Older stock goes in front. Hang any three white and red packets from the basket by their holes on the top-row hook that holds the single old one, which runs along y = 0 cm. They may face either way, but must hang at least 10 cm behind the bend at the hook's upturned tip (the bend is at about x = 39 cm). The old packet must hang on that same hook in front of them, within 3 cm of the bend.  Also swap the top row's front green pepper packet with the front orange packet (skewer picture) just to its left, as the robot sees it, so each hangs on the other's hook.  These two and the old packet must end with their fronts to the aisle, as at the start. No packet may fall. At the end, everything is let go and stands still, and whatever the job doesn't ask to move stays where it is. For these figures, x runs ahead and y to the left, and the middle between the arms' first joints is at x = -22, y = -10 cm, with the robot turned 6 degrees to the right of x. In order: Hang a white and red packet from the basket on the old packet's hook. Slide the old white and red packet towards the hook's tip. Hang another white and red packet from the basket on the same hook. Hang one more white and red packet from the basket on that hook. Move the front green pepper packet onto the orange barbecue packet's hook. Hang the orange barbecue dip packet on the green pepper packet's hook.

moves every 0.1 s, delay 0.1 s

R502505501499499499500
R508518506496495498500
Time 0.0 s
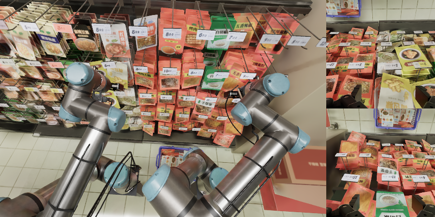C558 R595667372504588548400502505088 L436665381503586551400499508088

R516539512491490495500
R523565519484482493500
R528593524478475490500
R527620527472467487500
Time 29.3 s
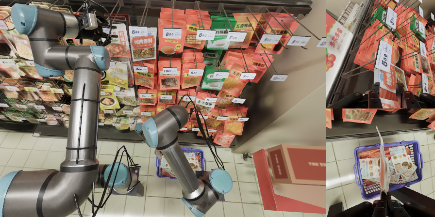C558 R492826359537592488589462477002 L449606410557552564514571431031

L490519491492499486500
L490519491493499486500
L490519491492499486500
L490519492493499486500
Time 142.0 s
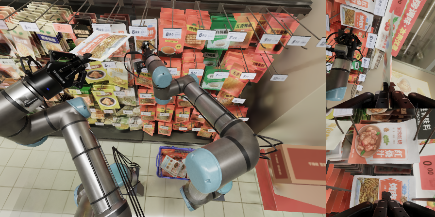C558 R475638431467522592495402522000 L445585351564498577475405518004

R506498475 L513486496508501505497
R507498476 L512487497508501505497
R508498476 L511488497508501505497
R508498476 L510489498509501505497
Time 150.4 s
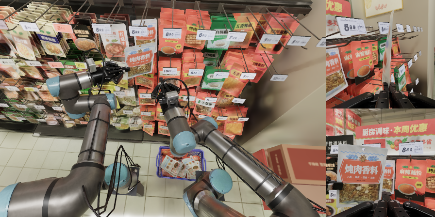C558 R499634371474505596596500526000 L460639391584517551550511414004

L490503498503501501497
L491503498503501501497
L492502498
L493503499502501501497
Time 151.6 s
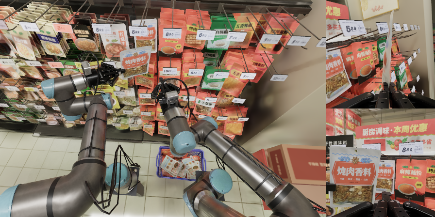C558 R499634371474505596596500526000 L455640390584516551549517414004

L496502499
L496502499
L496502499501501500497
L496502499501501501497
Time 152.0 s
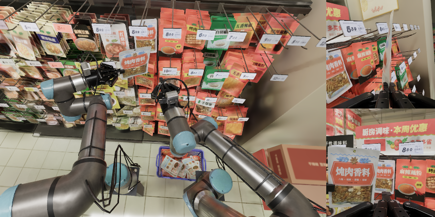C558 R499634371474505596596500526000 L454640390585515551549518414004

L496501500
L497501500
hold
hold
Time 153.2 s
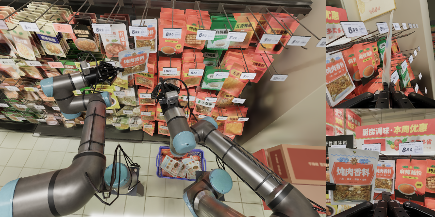C558 R499634371474505596596500526000 L453640394585515550546525415004

L500500520508502503497
L500500520508503503497
L500500521507503503497
L501500522508503503497
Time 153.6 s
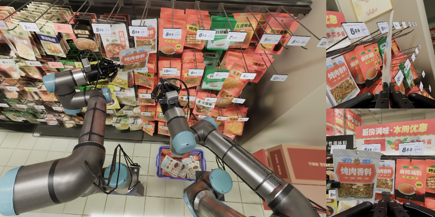C558 R499634371474505596596500526000 L453640399586513549543532416004

L501500523508503503497
L501500524508503503497
L501500525508503503497
L501500524508503503497
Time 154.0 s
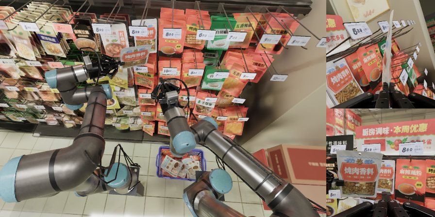C558 R499634371474505596596500526000 L453640404587513548541538417004

L502502524505504502497
L503504523502504501497
L504506523500505500497
L504507523498505499497
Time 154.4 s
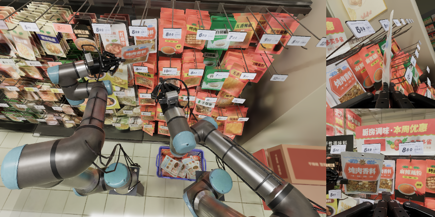C558 R499634371474505596596500526000 L453641411588512546537543417004

L504507521498505499497
L504508520496505498497
L505509519495504498497
L505509518494504497497
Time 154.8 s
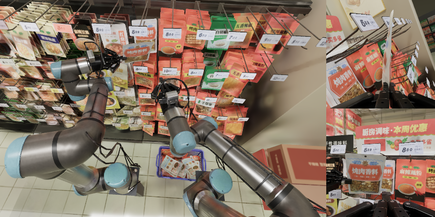C558 R499634371474505596596500526000 L454642416590512542534540415004

L505509516493504497497
L504508514494503498497
L505508512491502496497
L507508510488501495497
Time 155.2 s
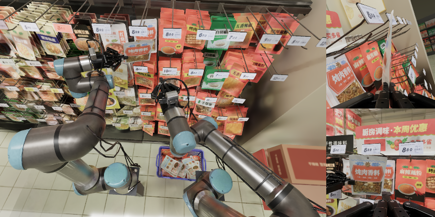C558 R499634371474505596596500526000 L455644419591512539533535412004

L507507508487501494497
L509506506485501493497
L509505504485501493497
L507503503488501494497
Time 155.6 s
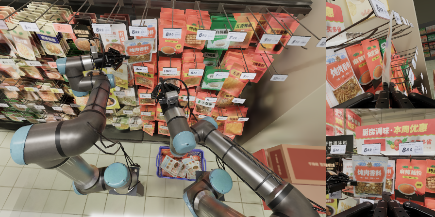C558 R499634371474505596596500526000 L457646421592512537533523409004

L507503503488501495497
L507502503488502495497
L505502503490501496497
L505502504490502497497
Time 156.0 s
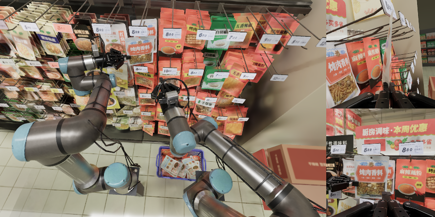C558 R499634371474505596596500526000 L458646422593511535533514407004

L504502504491502497497
L503502504492502498497
L502502504494501499497
L502502504496501499497
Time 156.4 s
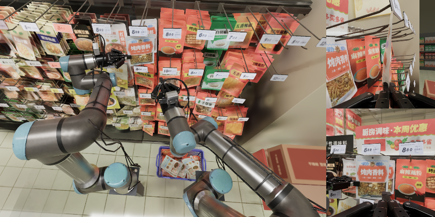C558 R499634371474505596596500526000 L459646423594512533532505405004

L501502504
L501502504498500500497
L500502504
L500502504
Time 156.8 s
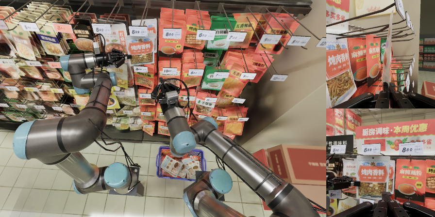C558 R499634371474505596596500526000 L459647423594512532532503405004

L500502504499500501497
L500502504
L500502504499500502497
L500502504
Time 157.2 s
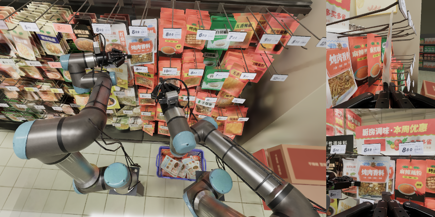C558 R499634371474505596596500526000 L459647424594513532532503405004

L500502504
L500501504
L501501503
L501501502
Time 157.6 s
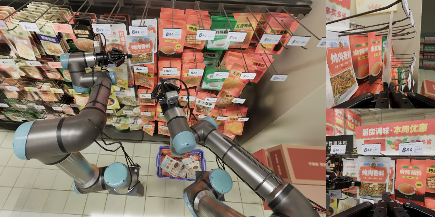C558 R499634371474505596596500526000 L459647425594514532532503405004

L501501502
L501501501
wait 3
L501502502497500500497
L501503504496500500497
L501504505495500500497
L500503506496500500497
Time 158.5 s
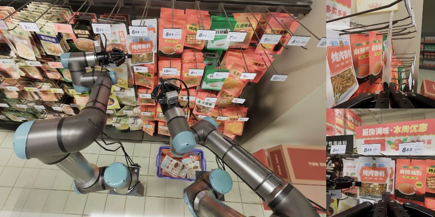C558 R499634371474505596596500526000 L459648426594515532532501405004

L500503506496500500497
L500502506
L500502506
L500501505
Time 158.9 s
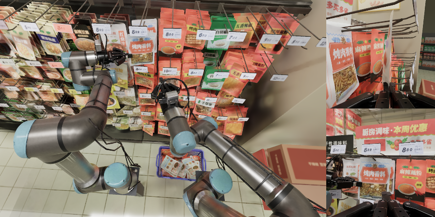C558 R499634371474505596596500526000 L459649428594516531532498405004

L500501505
L500501504499501500497
L500500504
L500500504
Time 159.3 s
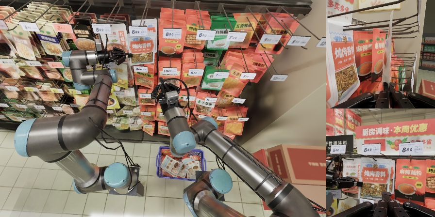C558 R499634371474505596596500526000 L459649429594516531532497405004

L500500504
L500500504
L500500504
L500500504
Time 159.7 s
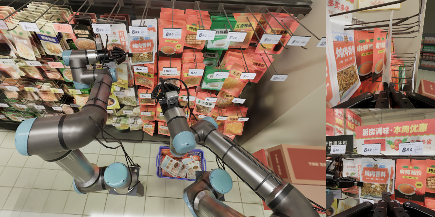C558 R499634371474505596596500526000 L459649430594516530531497405004

L500500503
L500500503
L500500503
L500499502
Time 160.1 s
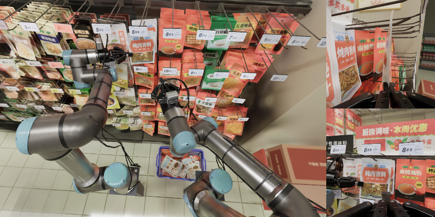C558 R499634371474505596596500526000 L459649431594516530531497405004

hold
hold
hold
hold
L500500500499500500523
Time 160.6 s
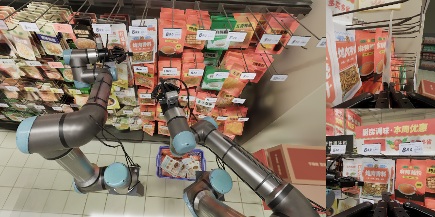C558 R499634371474505596596500526000 L459649431594516530531497405004

L500500500499500500523
L500500500499500500523
L500500500500500500523
L500499500500500500514
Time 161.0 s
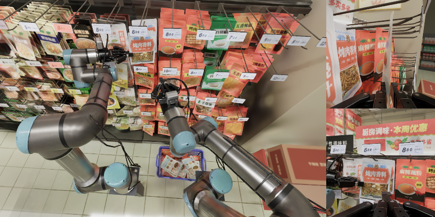C558 R499634371474505596596500526000 L459649431594516530531496405026

hold
hold
hold
hold
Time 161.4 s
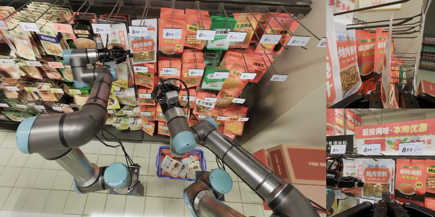C558 R499634371474505596596500526000 L459649431594516530531496405027

hold
hold
hold
R504497502499500497515 L496500498
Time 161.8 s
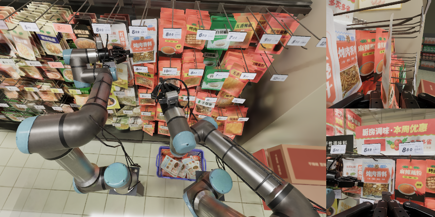C558 R499634371474505596596500526000 L459649431594516530531496405027

R509494504498500494515 L492500497
R514491506498500490515 L489500496
R518488507498500488515 L486500496
R518488507498500488509 L486500495
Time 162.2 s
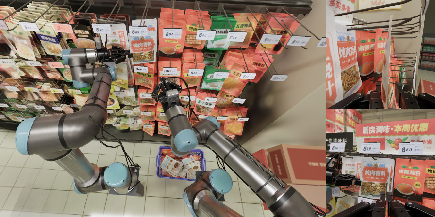C558 R501633372474508596596495526015 L458649431594516530531496405027

R519488507498499488500 L486500495
R519488507498499487500 L486499494
R520488507498499487500 L485499494
R520487508498499487500 L485499493
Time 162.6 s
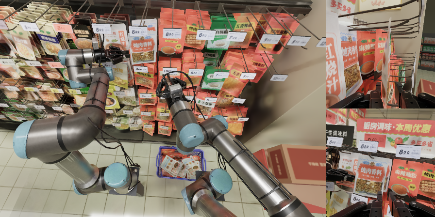C558 R505630374475513596595485527015 L454649430594516530531496405027

R520488508498500487500 L485499494
R519488507498500488500 L488499489500498500500
R518489507498500489500 L490500485500496500500
R517489506498500489500 L492501481500495500500
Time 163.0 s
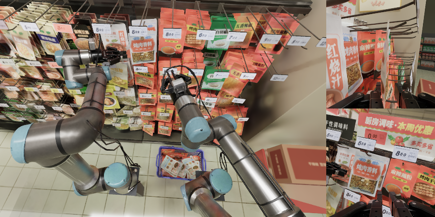C558 R510628376476517596593475528015 L451648427594516531532496405027

R516489506498499489500 L493502479500494500500
R516489506498499489500 L493502478500494500500
R516489506498499489500 L493502477500493500500
R513491505499500492500 L495502481500495500500
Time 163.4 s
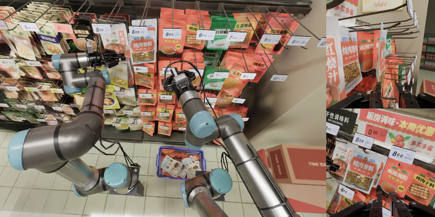C558 R513626378477521595590468529015 L450648423592516535536496407027

R514491505499500491500 L497502481500495500500
R515490505499500490500 L500502481500495500500
R517489506498499489500 L502502479500494500500
R518488507498499488500 L503502478500494500500
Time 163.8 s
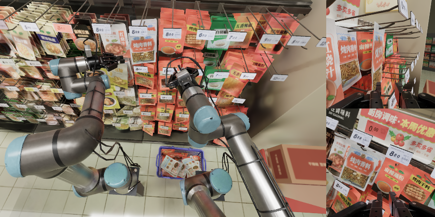C558 R517624379479524595587461529015 L449649418591516539540496409027

R519488507498499488500 L504501477500494500500
R519488507498499488500 L508501480500495500500
R519488507498500488500 L513501483500496500500
R518488507498500488500 L517501486500497500500
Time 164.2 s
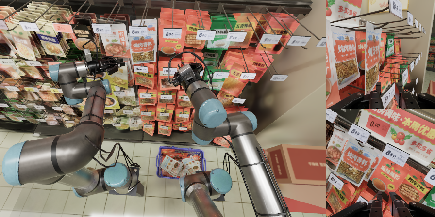C558 R522621381481528594582453531015 L450649413589516544545497411027

R518489506498500488500 L520501488
R517489506498499488500 L521500489500498499500
R516489506499499489500 L521500490
R515490506499499490500 L522500492
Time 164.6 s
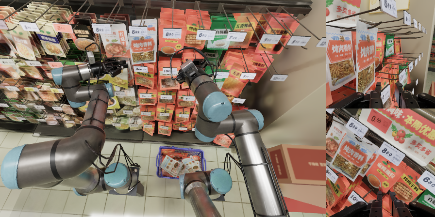C558 R526619383484532593577445532015 L455648410588516545546497411027

R514490505499499491500 L522500493
R514491505499500491500 L523501494
R514491505499500491500 L524501495
R514491505499500491500 L524500496
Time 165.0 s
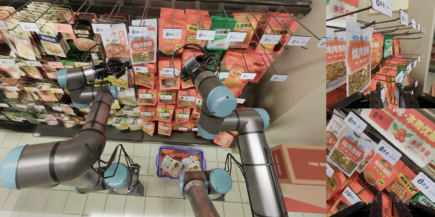C558 R529617384486534593573440533015 L461648408588516546547496412027

R514492505498500491500 L525500496
R513492505498500491500 L525500496
R512492505498500492500 L522500496
R511492505499499492500 L521500497
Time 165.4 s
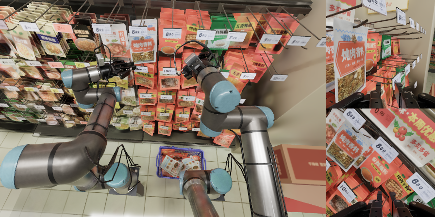C558 R533615385489536592568435534015 L467648407588516546547496412027

R512492505499499492500 L521500497
R512492505499499492500 L522501497
R513492505499500492500 L524501497500499500500
R513492505499500492500 L524501497
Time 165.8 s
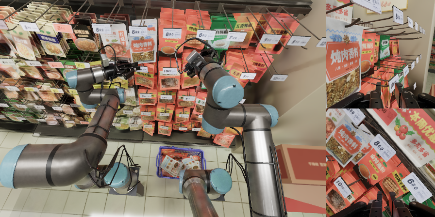C558 R536613386490538592563431535015 L472648406588516546547496412027

R513492505498500491500 L525500497
R514492506498500491500 L525500497
R512493505499500492500 L522500498
R512492505499500492500 L521500499500499500500
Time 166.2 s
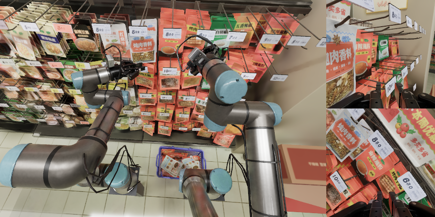C558 R539612387493540591558427536015 L478648405587516546547497412027

R512492505499500492500 L522500499
R513492505499500492500 L523500499500498500500
R513492505498499492500 L524501500501498499500
R513492505498499492500 L524501500
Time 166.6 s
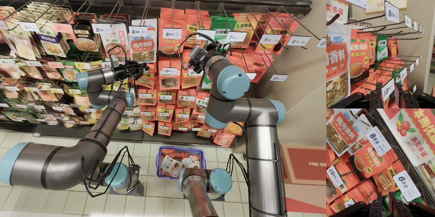C558 R541610389496541591553424537015 L483647405587515547548497413027

R513492505498499491500 L524501500501498499500
R513492506499500491500 L524500500
R512493505499500492500 L521500500
R512492505499500492500 L522500500501498499500
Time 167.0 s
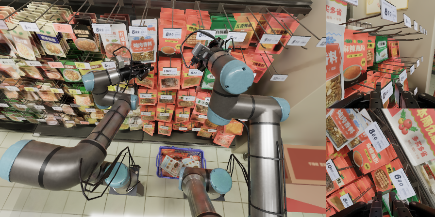C558 R544608390498543590547421539015 L489647405586514549550497413027

R512492505499500492500 L522500500
R513492505499500492500 L523501500501497499500
R513492505499500492500 L524501500501497499500
R514492505498500491500 L524501500501497499500
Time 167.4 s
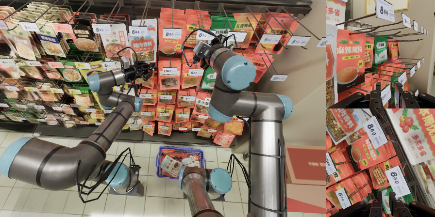C558 R547607391501544590542418540015 L494647405585513550551498414027

R514492505498500491500 L524500501
R514492506498499491500 L525500501501498500500
R512492505499499492500 L522500501
R512492505499499492500 L522500501501498500500
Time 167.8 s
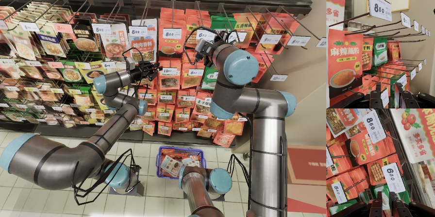C558 R550605392504545589536416541015 L499647405584512552553498415027

R512492505499500492500 L522501501
R512492506499500492500 L523501502501498499500
R513492506498500492500 L523501502
R514492506498500492500 L524501502501498499500
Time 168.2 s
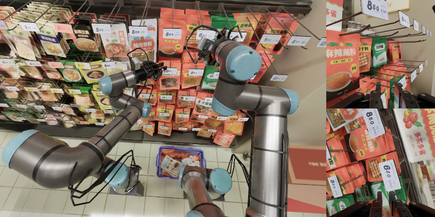C558 R553603394507546589530414542015 L505646405584511554554499416027

R514491506498500491500 L524501503501498499500
R514491506498500491500 L525502503
R512492506499500492500 L522502503501498500500
R512492508499499492500 L522502504
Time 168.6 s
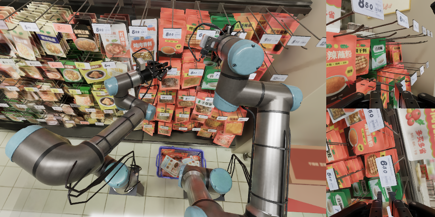C558 R557601395510547588524413544015 L511646406583510555555499417027

R513491511498499492500 L522502505
R513490514498499492500 L522501506500498500500
R514489516497499492500 L523501506
R514489517497500491500 L523501507
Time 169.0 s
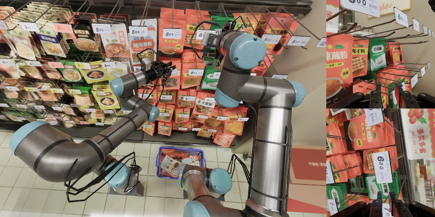C558 R559600397512547587518413545015 L515646407582510556556500417027

R515489518497500491500 L523501507501499499500
R514490517497500491500 L522501507
R511491518497499493500 L521501507
R509491519497499495500 L521501507
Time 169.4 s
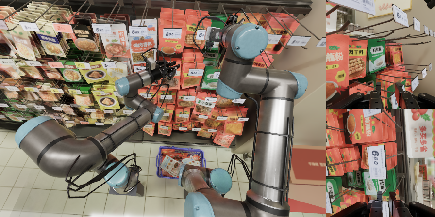C558 R563597402515549586511413548015 L521646408582509557557500418027

R507492521497499496500 L520501508
R507492522497500497500 L519501508
R506493523497500497500 L519501509
R506493523497500497500 L519501509
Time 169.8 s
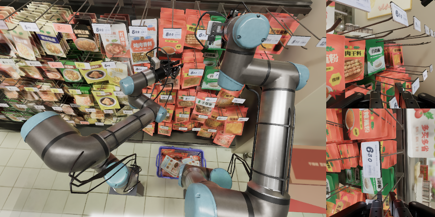C558 R565595407517551585508414550015 L526645410582508557557500418027

R505493523497500497500 L519501509
R505493522497499497500 L518501509
R505495523497499498500 L518501509
R504496523496499498500 L518501509
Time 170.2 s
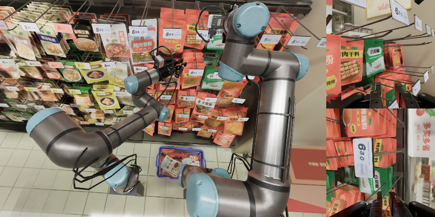C558 R566594413517552583506415552015 L530645412582508557557500418027

R504498523496500498500 L518502509
R504499524496500498500 L519502509
R504500524496500498500 L519502509
R504500524496500498500 L519501509
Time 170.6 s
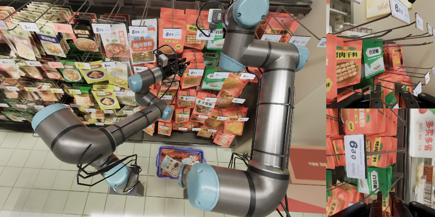C558 R567594418518555582505417555015 L534645414582508557557500418027

R504500524495500498500 L519501509
R504500523495500499500 L518501509
R503502523495500499500 L518502509
R503503523495500499500 L518502509
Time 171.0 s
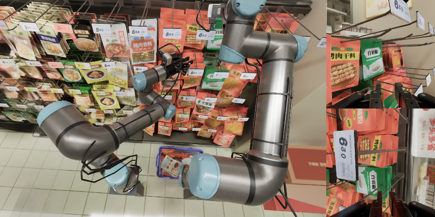C558 R568594424519558579503419559015 L539644416582508557557500418027

R503505523495500498500 L518502509
R503506523495500498500 L519502509
R504507523494500498500 L519502509
R504507523494500498500 L519502509
